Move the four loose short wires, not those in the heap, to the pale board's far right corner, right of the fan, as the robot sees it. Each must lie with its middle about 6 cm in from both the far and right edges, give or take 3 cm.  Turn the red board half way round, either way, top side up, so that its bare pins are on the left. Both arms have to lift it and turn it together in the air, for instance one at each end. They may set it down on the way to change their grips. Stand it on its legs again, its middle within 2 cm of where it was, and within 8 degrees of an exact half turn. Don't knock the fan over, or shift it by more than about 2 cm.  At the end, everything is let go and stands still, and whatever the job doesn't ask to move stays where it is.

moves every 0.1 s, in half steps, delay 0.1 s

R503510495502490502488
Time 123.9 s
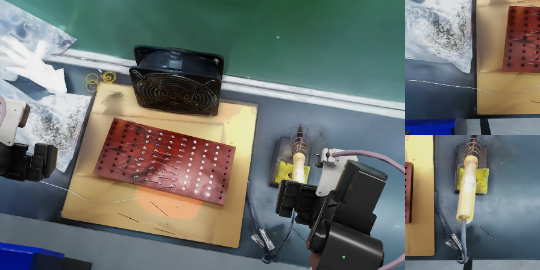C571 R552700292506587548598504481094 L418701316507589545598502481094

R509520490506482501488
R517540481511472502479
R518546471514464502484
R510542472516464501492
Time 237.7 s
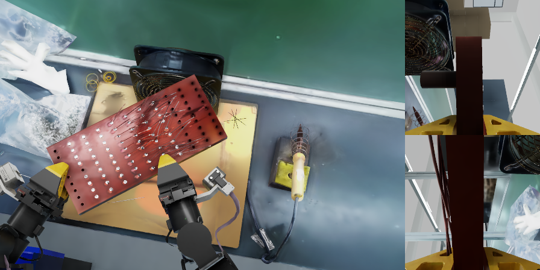C571 R481708313468499595497600500014 L437708310553500585501400500013

R501570492493514497500 L502556510496520501490
R500566498496514499500 L501554516500518502490
R500578500495516497500 L502564522498522502490
R500590500491516495500 L504576522494522503490
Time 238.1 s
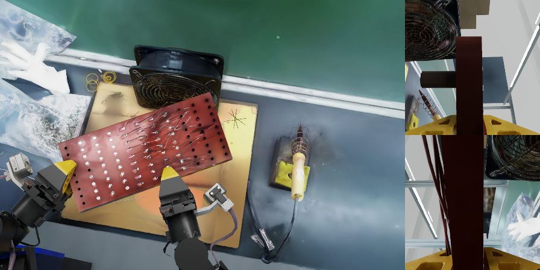C571 R483716310475498597497600501014 L439716313565499576501400498013

R500592502487516496500 L504576526493522507490
R503588504487518496500 L505578528493522509490
R501588506487518496500 L505576534498526512490
R501582506491520495500 L509568541503528516490
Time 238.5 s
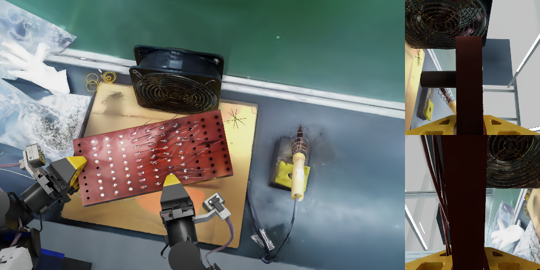C571 R483729309481504598498600496014 L440729319574504567501400505013

R501562506493516495500 L507548531508524515490
R503562506493520495500 L509546533513524518490
R504564510495522493500 L512550539517526519490
R506566511494524491500 L513552540520526521490
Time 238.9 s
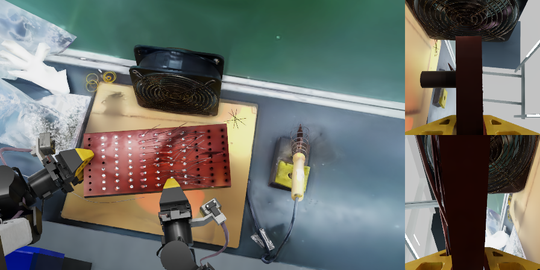C571 R483739309487509599495599491014 L442739325582510556504401511013

R506564513494526489500 L512552539522524521490
R505558515494530489500 L511546541528524520490
R503550520496530488500 L508538539531522519490
R505546517498528488500 L508534535533520519490
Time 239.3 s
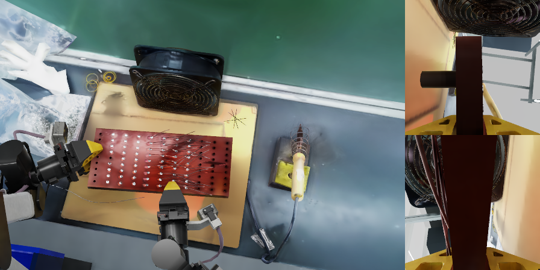C571 R482749310495514599493599486014 L444749331589515544509402516013

R506530513500524488490 L506518523535514519490
R510518511502518486490 L504506513537510516490
R511508508504516485490 L503500508539506516490
R511508508503514483490 L503500508537506514490
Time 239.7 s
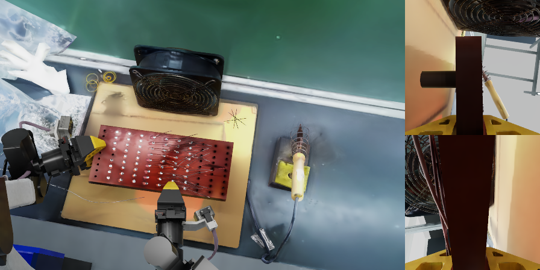C571 R482752311500515599490598485014 L444753334591516539510402516013

R511510508503514481490 L503502508535504515490
R511510508503514481490 L501502508535504515527
R511508508501512482490 L503502504533504515527
R513508504499510484490 L502500500522504511519
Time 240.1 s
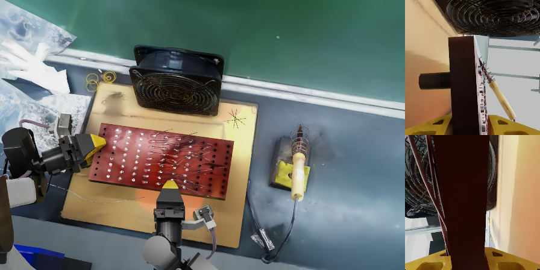C571 R482752312503514599493599487013 L445753335590516540515401505029

R510508498499506494490
R506508499 L499498496
R502506498 L499496496493502495500
R502506498 L482496489491502493500
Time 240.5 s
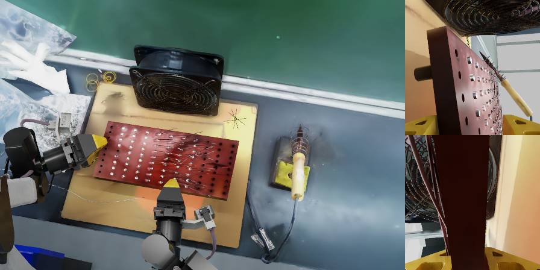C571 R483753313507513599498599487013 L445754336590517541520402496039

R500506498 L465496481493502495500
L447486476
L438468478514500500500
L454460489527502502500
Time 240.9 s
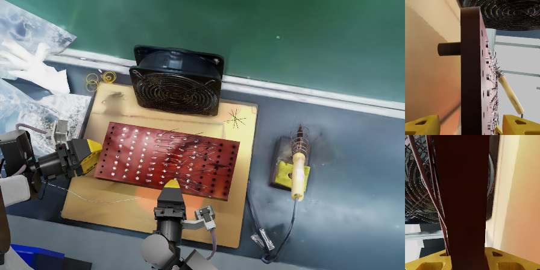C571 R483754313508513599499599487013 L440757332590520538516402513039

L463454494533504505500
L468456491527504504500
L469456495529502503500
L476454502533502505500
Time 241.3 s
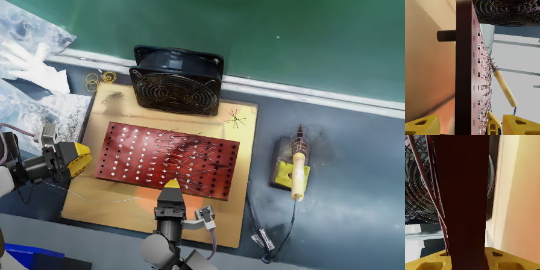C571 R483754313508513599498599487013 L435753329591519537516402512039

L484456503527500504500
L488458502521500503500
L488460500512498500500
L486462500510498498500
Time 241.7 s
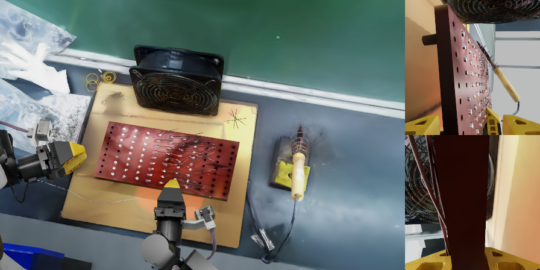C571 R483754313507513599497599487013 L434749329591519537519402502039

L486464500508498497500
L486464502510498498500
L488470502510498498500
L490476502508496499500
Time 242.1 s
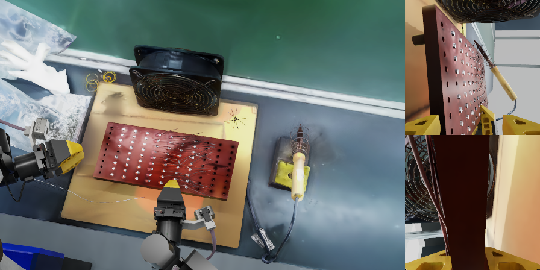C571 R483754313507514599497599487013 L433746329591519537519402502039

L490478502508496497500
L492480499503496495500
L493484495499496494500
L493486495499496494500
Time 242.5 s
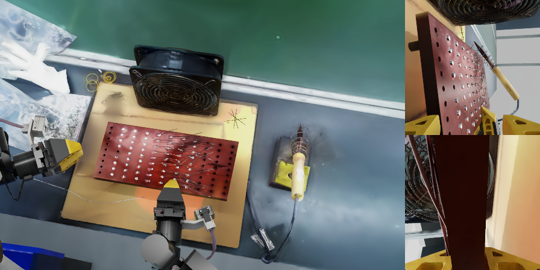C571 R483754313507514599497599487013 L432745330591518537521402498039

L495488495497498494500
L499494494497498494500
hold
hold
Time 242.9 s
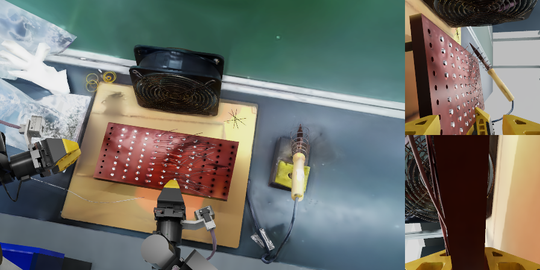C571 R483754313507514599497599486013 L432743329591516539519402498039

L501502496
L500504498
hold
hold
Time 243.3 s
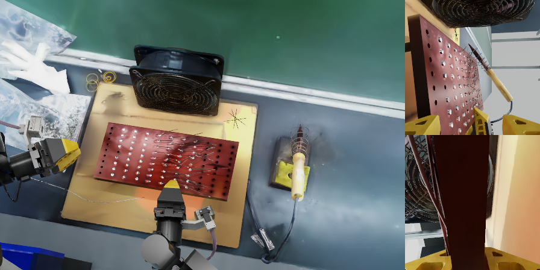C571 R483754313507514599498599486013 L432743329591516539518402498039

hold
R499506506498504500490
R498514512
R495522521496510501490
R493528532494516503490
R494534525497516505490
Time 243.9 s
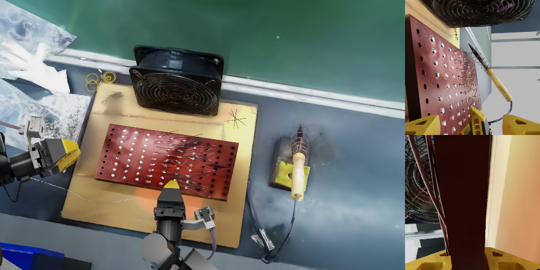C571 R483756313508517598499599483013 L432743329591516539518402499039

R501530516501516506490
R507534507500514502490
R509526505500512498490
R511528502497510494514
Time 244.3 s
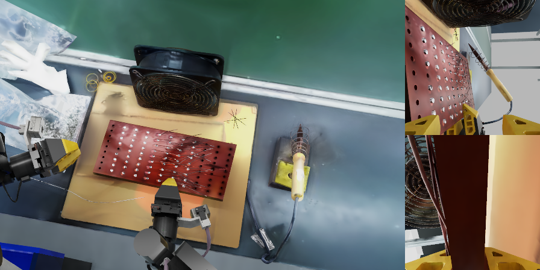C571 R481759315511517598494598484013 L432743329591516539518402499039

R510532500497510496508
R510538498495510495505
R510550496492506491500
R507552495492504489500
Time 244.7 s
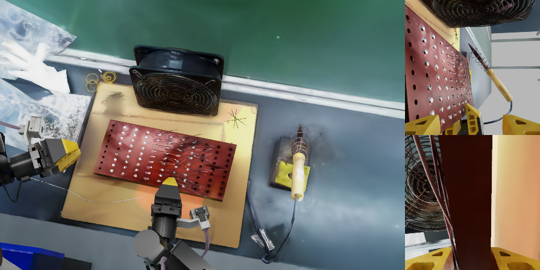C571 R482759315513515598490599487022 L432743329591516539518402499039

R507550495490504487500
R508546497490504485512
R508540499492502487512
R508540499492502487506
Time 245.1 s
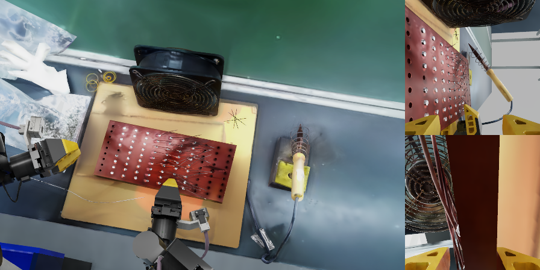C571 R482760314514514598490599487030 L431743329591516539518402498039

R508538499490502487500
R508538499490502485500
R506530499492502489500
R506522499495502493500
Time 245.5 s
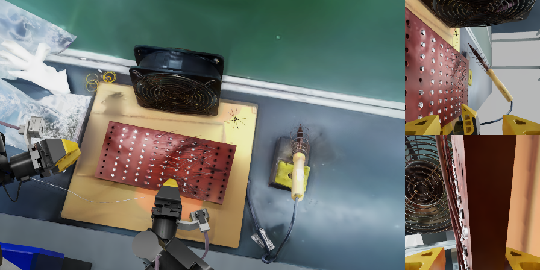C571 R482763314515516598492599486033 L431743329591516539518402498039

R508520497495500493500
R506520497495498493500
R505520495493498493500
R503520495493498493500
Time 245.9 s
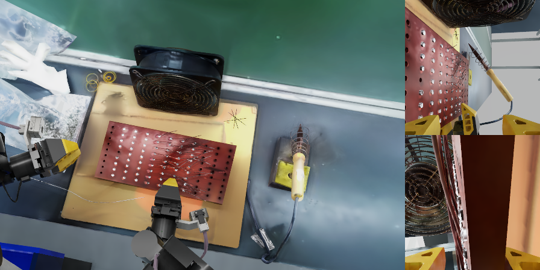C571 R482763315516515598491599487033 L431743329591516539518402498039

R503516495495498495500
R503516495495498495500
R503516495495498495500
R503516495495498495500
R503516495495498495500
R503516495495498495500
R503516495495498495500
R503516495495498495500
R503518495495498495500
R503518495493498493500
R502514488493498493500
R501506480495498495500
R499506468495498495500
R497506456495498497500
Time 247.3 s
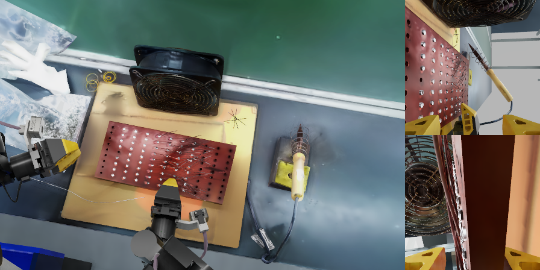C571 R482763314517515597493599486033 L431743329591516539518402499039

R496502452
R498496452
R499492460
R498488464
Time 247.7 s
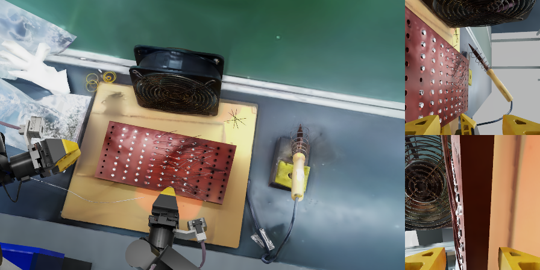C571 R481763309517516597495599485033 L431743329591516539518402499039

R498480474
R498474478
R499454482
R499436484503498506500
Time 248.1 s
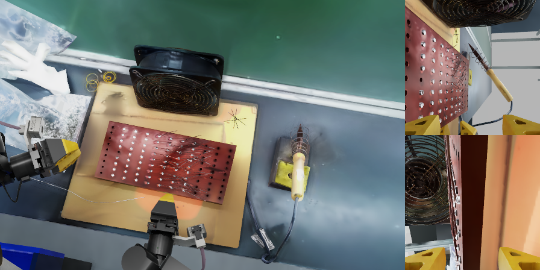C571 R481763305517519597499598481033 L431743329591516539518402499039

R498414488508500511500
R496404490508500515500
R499430492508502513500
R497450494510502515500
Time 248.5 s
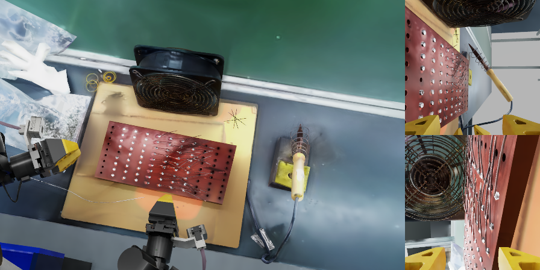C571 R481755303516520597501598480033 L431743329591516539518402499039

R497468496508502511500
R497472496508502509500
R498472498508502511500
R498472498508502511500
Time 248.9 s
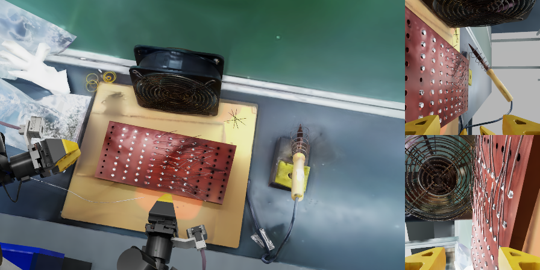C571 R481753303516519597499598481033 L431743329591516539518402499039

R498476498506500509500
R498484498503500508500
R500492498
hold
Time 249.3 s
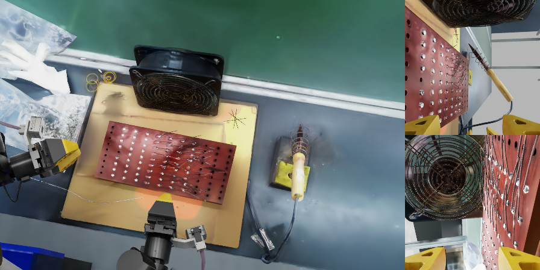C571 R480749303515517597495598483033 L431743329591516539518402499039

hold
hold
hold
hold
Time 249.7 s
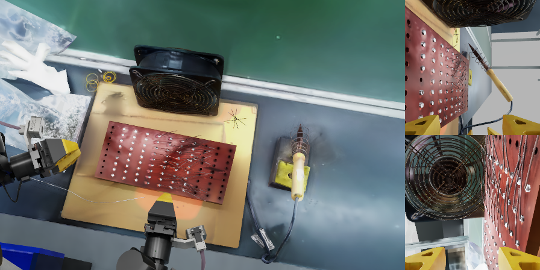C571 R480749303515517597494598484033 L431743329591516539518402499039

hold
hold
hold
hold
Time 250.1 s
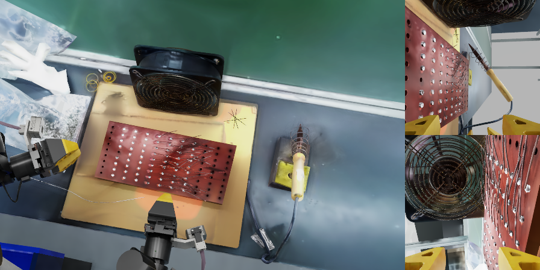C571 R480749303516517597494598484033 L431743329591516539518402499039

hold
hold
hold
hold
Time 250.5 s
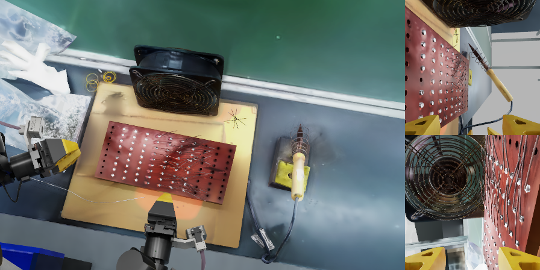C571 R480749303516517597494598484033 L431743329591516539518402499039

hold
hold
hold
hold
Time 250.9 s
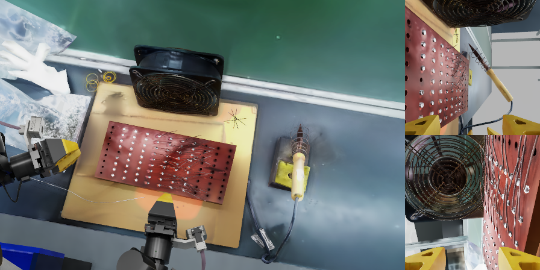C571 R481749303516517597494598483033 L431743329591516539518402499039

done
